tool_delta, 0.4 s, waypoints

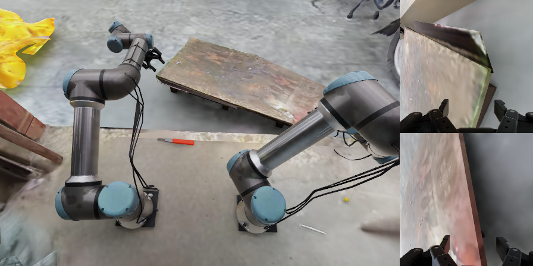R 626 996 632, -52 71 48, 25 66 -70, 75. L -237 932 966, 66 73 -16, -75 65 -13, 75. Camera 1133, 1 88 48, 100 -1 0

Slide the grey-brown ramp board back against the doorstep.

R496503523500500500499 L495505535500500500500
